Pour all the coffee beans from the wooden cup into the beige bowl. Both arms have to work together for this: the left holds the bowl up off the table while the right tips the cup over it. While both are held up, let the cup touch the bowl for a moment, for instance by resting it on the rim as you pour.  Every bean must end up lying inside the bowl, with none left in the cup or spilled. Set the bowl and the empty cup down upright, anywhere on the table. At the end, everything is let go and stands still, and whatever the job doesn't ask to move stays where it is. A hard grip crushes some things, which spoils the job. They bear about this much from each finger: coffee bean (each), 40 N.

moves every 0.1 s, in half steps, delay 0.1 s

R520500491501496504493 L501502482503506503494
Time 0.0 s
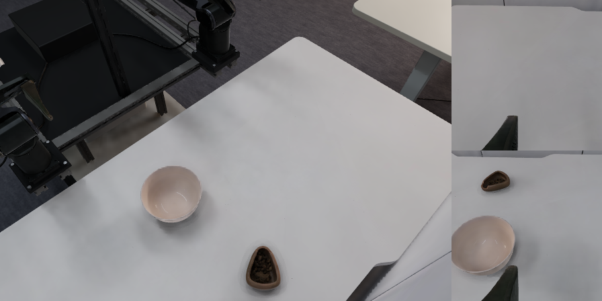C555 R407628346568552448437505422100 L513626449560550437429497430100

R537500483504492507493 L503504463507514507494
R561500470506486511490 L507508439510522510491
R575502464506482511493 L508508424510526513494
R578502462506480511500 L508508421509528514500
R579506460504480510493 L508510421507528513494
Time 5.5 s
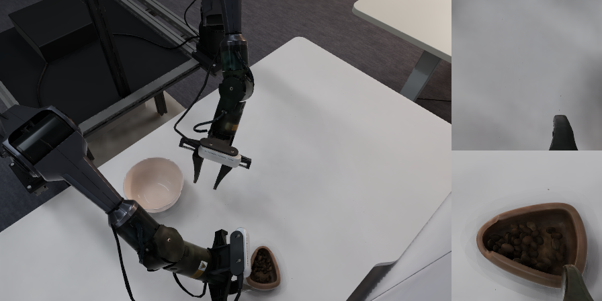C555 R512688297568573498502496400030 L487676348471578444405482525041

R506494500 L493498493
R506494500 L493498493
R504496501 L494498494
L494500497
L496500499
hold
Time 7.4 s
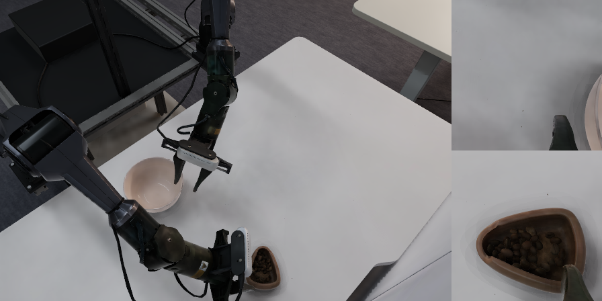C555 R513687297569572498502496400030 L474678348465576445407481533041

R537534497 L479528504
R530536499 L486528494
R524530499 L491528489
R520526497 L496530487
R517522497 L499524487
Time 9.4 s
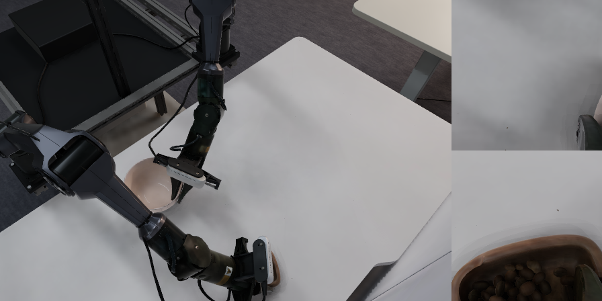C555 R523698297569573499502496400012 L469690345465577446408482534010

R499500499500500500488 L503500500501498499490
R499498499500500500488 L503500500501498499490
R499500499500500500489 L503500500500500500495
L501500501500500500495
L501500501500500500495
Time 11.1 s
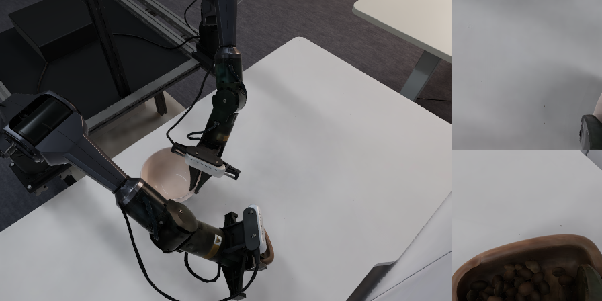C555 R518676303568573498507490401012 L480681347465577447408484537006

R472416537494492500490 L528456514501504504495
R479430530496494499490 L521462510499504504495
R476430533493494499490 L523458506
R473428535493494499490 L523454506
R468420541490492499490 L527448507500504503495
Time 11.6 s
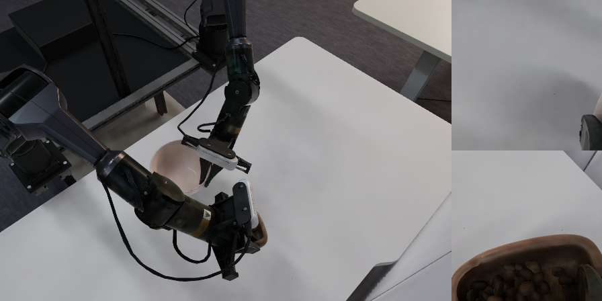C555 R513663308569573497511486402012 L486676349464577448409483538006

R476434533493494499490 L520456506
R473434533490494499490 L523454506
R468434535490494499490 L524452504
R463426543487494499490 L527444504
R472438534489496497490 L521452504
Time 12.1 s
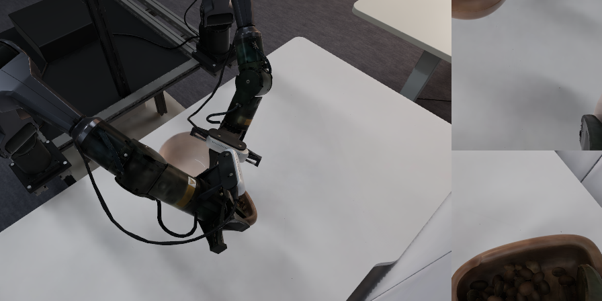C555 R507649315569572494515477404012 L492669350463578449410483540006

R465424544484494496490 L527440504
R453410558479492493490 L531428506
R448392575472492486490 L534402503
R448386584467490479490 L537386500
R459404572473492476490 L528394503
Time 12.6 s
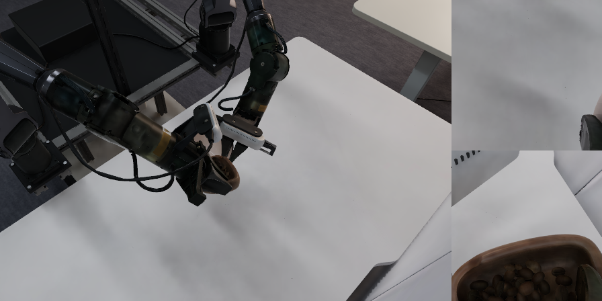C555 R499634326572568489520465408012 L498658350462577449410482540006

R469422557479494476490 L521410504500498503495
R483450531487496482490 L508444506
R494470514493498487490 L501468507
R500482503497500492490 L497482506
R501486501 L499486504
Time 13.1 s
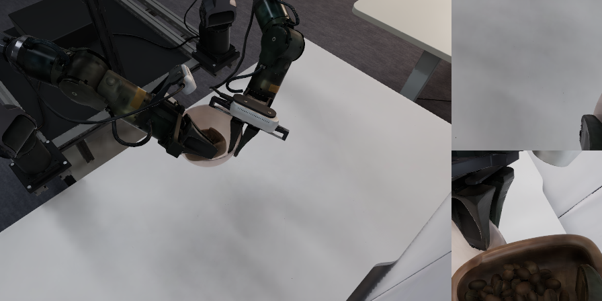C555 R494623335579559485519453414012 L502646350462577448410482539006

R501486501 L497484503
R501484501 L497484503
R501486501 L499486501
R501492501 L500490500
L500494500
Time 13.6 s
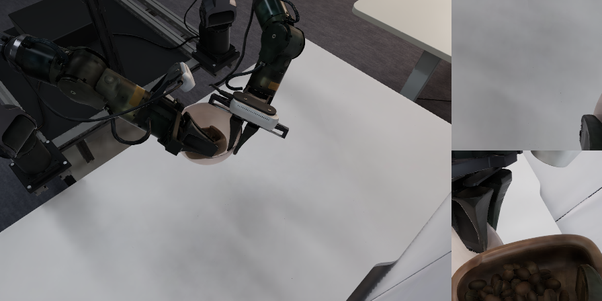C555 R494622335580557485518452414012 L502644350462577448410481539006

hold
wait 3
R500506500
R500512500
R500514500
R500518500
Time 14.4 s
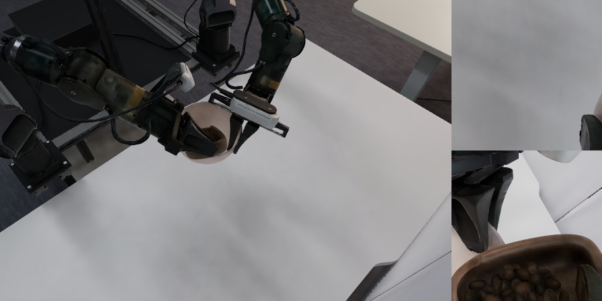C555 R494622335581557485518452414012 L502644350462577448410481539006

R500518500
R501518499
R501520499
R501522499
R501522499
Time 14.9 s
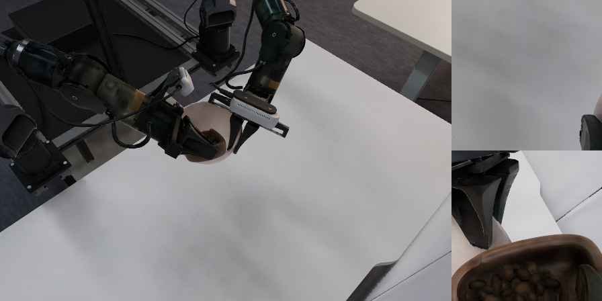C555 R494625335581557484518451415012 L502644350462577448410481539006

R501524499
R503526497
R503526497
R503528497
R503530497
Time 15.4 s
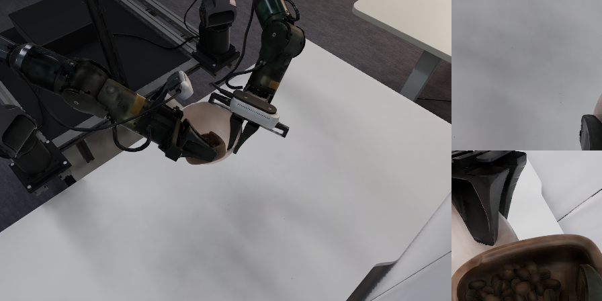C555 R494627335581556484518450415012 L502644350462577448410481539006

R503530497
R503532497
R503534497
R501536499503500506490
R500542497501500507490
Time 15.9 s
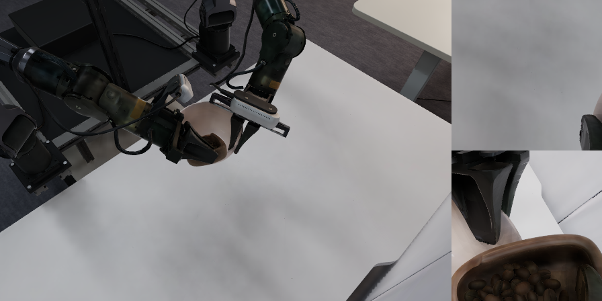C555 R494629336583554484516450415012 L503644350462577448410482539006

R499548499501500510490
R497550497501500510490
R500500500500500500490
L496498499
R500506500 L496498499
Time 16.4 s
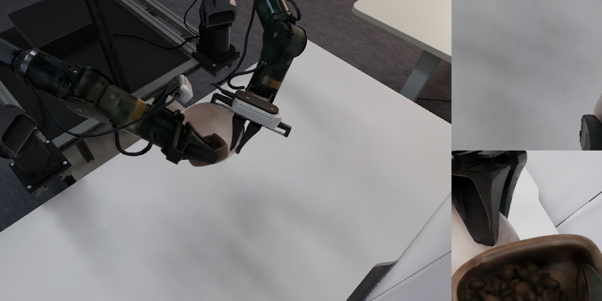C555 R495629336584552484515450415012 L503644350463577448410482539006

R499506499 L496500499
R500506497
R496502504496496504490
R492498511490492507490
R492490523480486500490
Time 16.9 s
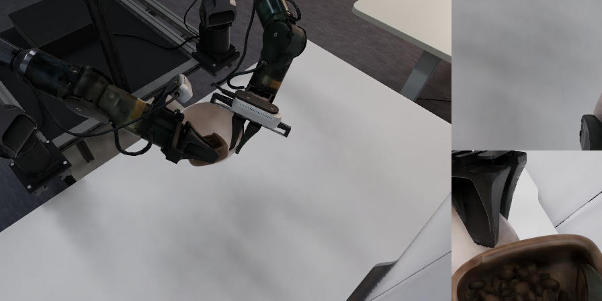C555 R494628336584552484516448416012 L503644350462577448410481539006

R493482533472480492490
R494478534466480480490
R496472533463480475490
R497470528462480473490
R496468527460480472490
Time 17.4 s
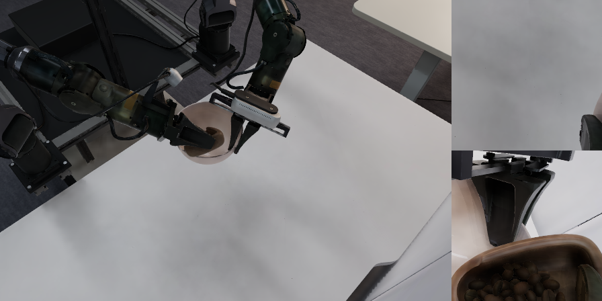C555 R493625342590542486521433429012 L502644350462576448410481539006

R492470523460482472490
R489470523460482472490
R486470523462484470490
R483470523462484470490
R479470521460484472490
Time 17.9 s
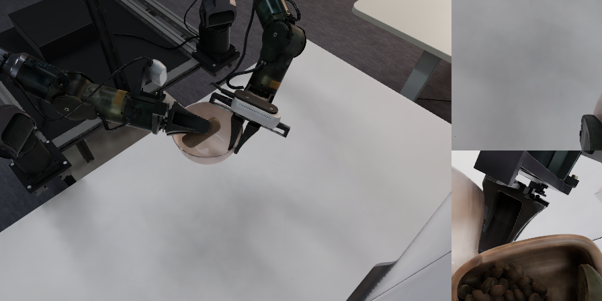C555 R491621347597522490514414451012 L502644350462576448410481539006

R477470523460484472490
R477474520459486473490
R479476518459486473490
R479480518458486475490
R477484523459486476490
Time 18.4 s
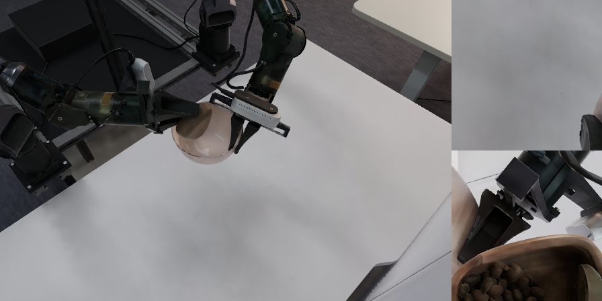C555 R487616352600502499502403477012 L502644350462576448410481539006

R477492528458486480490
R477500531456486482490
R477506534455486486490
R479510538456486487490
R482514541456486490490
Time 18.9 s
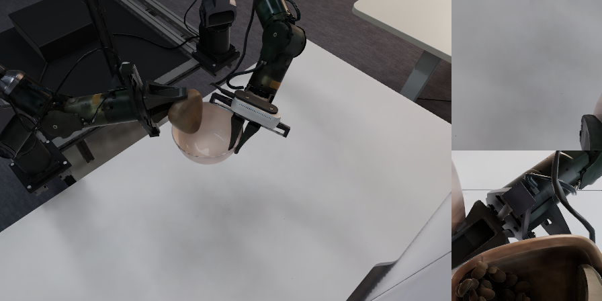C555 R481613360598489514487401509012 L502644350462576448410481539006

R483518542455486492490
R486520540453486493490
R487524541453488493490
R490526538455488494490
R493528533459490496490
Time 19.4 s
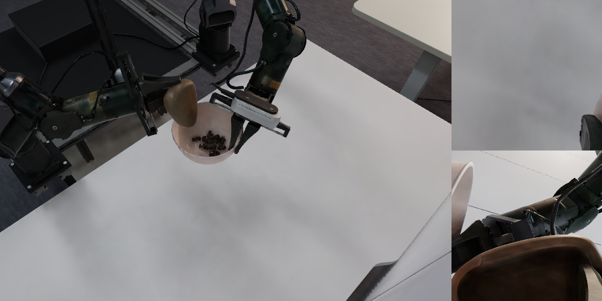C555 R478615368595488527478410538012 L502644350462577448410481539006

R497524525469492497490
R499526521473494499490
R501524518476494499490
R501526518476494499490
R501524516479494499490
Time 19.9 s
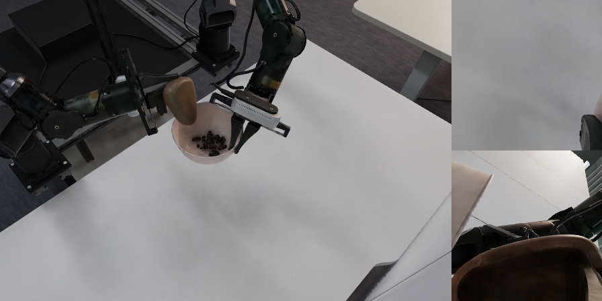C555 R477617372594491534473420553012 L502644350462577448410481539006

R503522514479496499490
R503522514477496497490
R504520510482496499490
R506518506489498500490
R506514503
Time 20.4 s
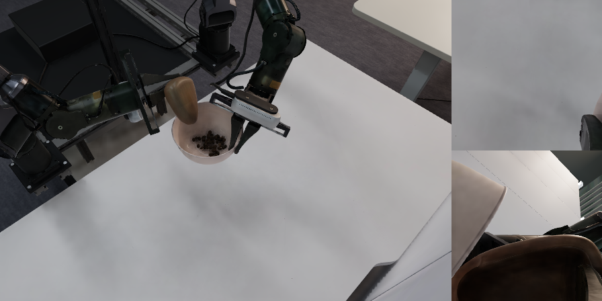C555 R477620375592494539469429563012 L502644350462577448410481539006

R506510500
R504508499
R504506499
R504508499
R504506499
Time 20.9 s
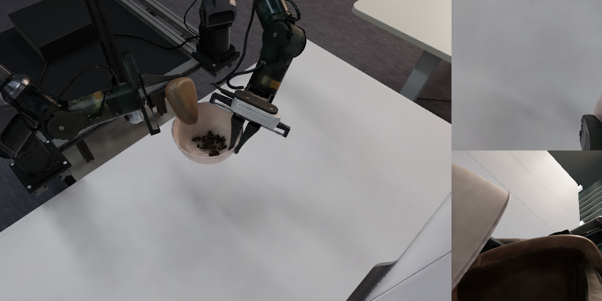C555 R477621376592495539469429564012 L502644350462577448410481539006

R503502497
hold
hold
hold
R500502492508504506490 L504514499
R501506487516504510490 L508528497
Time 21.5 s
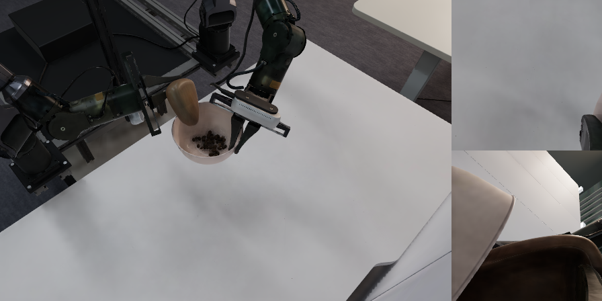C555 R477621375592495539469429563012 L502644350462577448410481539006

R499514479527508518490 L516550496500498500495
R499520473535510524490 L524568493
R496528467540514528490 L528576491
R494530466541514530490 L531576491500494500495
R493534467541514530490 L530570493500494500495
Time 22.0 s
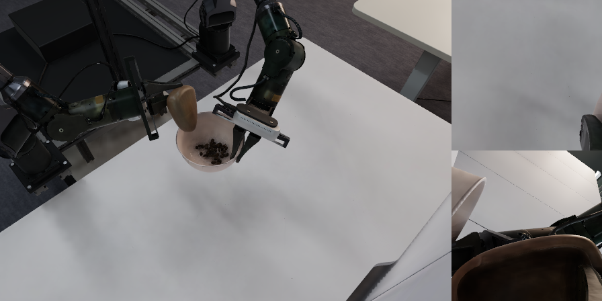C555 R477624372594499534481415549012 L504654350461577449410481540006

R491538469540514531490 L528564494499492501495
R490544470540516531490 L527556496499492501495
R490548470540516531490 L525552497499494501495
R490552470540516531490 L524546499500494500495
R490556473540516531490 L523544500500494500495
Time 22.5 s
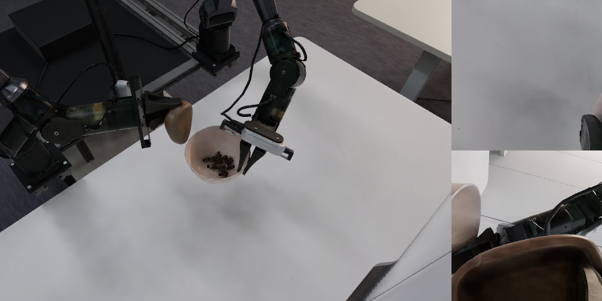C555 R477631367596509527502403525012 L508665350462577448409481538006

R489564475538516532490 L521542501500492500495
R489570475540516534490 L523540503500492500495
R487572476540516534490 L521536504500494500495
R489574477541516535490 L521534504500494500495
R486574480538516535490 L517532506500494500495
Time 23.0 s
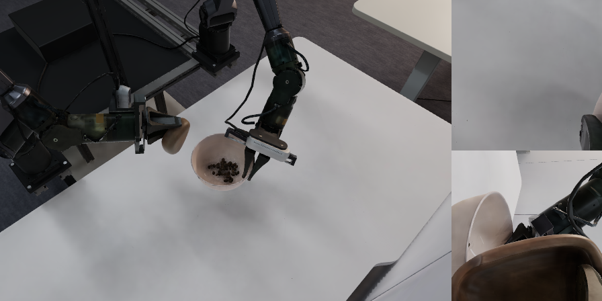C555 R475643363595523521524403496012 L511672350464577446408482535006

R484576482538516535490 L517532506500494500495
R482576484538516535490 L517532506500494500495
R483576486538516535490 L517532506501492501495
R482578487538516535490 L514530506501492501495
R482578490537516537490 L513528507501492501495
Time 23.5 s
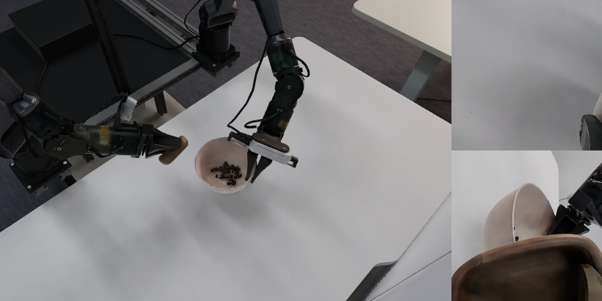C555 R474654360592536518540413470012 L513676351466576445407482533006

R479578493535516535490 L511528508500494500495
R480576494535516535490 L510528507
R482576493537516534490 L510528507500494500495
R482574493537516534490 L507526507501494501495
R484572493535516532490 L504526507501494501495
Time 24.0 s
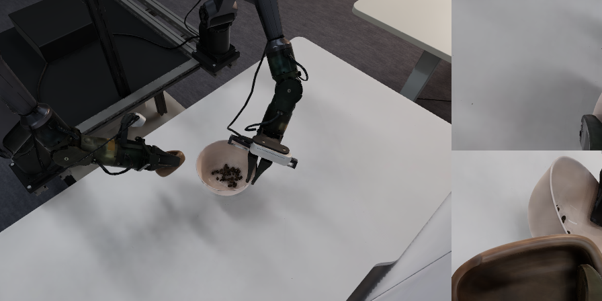C555 R471670358583552519552437442012 L513680352467576444406482530006

R486572494533516532490 L504526507501494501495
R486572494533518532490 L504528507
R484572496533518532490 L501528507
R483572497533518532490 L500528508503494500495
R484566499530516530490 L499528507
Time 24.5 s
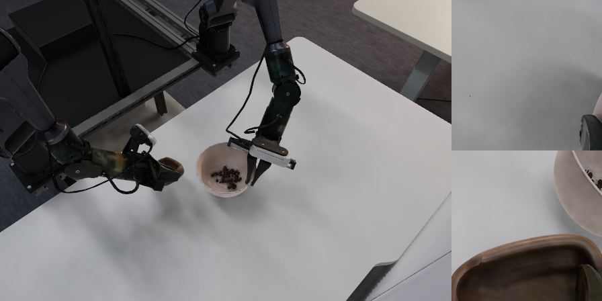C555 R469682357575562522553462425012 L513683353468576443406482528006

R486552500523512523490 L500524506
R486542500520510520490 L499522504
R486536500516508518490 L496520504
R489534500513506516490 L496520504
R489530500511504514490 L494518506
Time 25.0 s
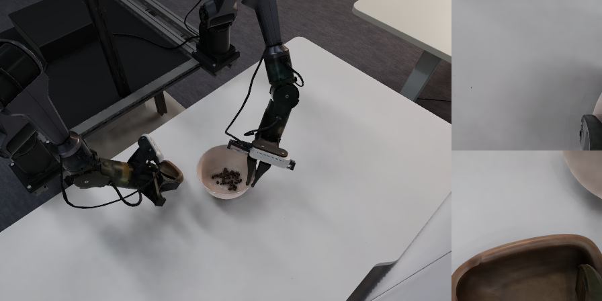C555 R468691357569568525549481415012 L513686354470576443405482526006

R489526500510504513490 L494518506
R487522501509504511490 L496516504
R486524500507504513490 L496516504
R487524499507504513490 L496518504501498501495
R489520500504502510490 L496516504
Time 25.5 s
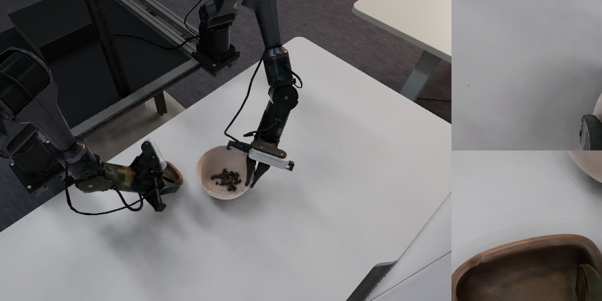C555 R467695357566570527546490412012 L513687354470576443405482526006

R489512500501500507514 L496514504501498501514
R490508499500498506507 L496510504503498500509
R492506500 L499510504503500500506
R492506500 L499510504
R489506500 L499510504
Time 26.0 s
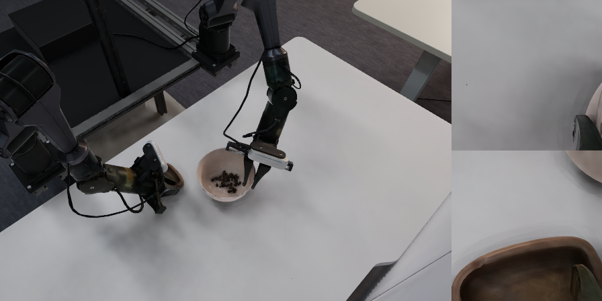C555 R467696357565571527545493411018 L513688354470576442405482525015

R492506500 L499510504
R494504500 L499508504
L499508504
L500506503
L500504503
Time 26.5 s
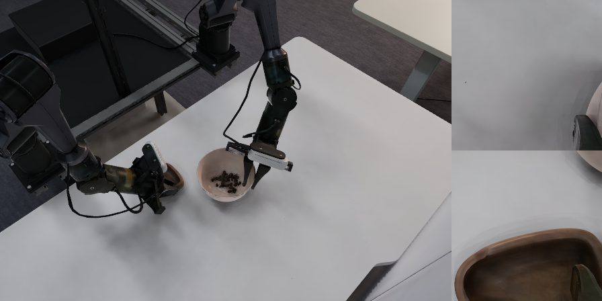C555 R466697357563572528547493412018 L513689354470576443405482525015

hold
hold
hold
R494484497500500500508 L503484506500500500513
R487470496500500500508 L506470511500500500513
R476444490500500500511 L511438520499498501520
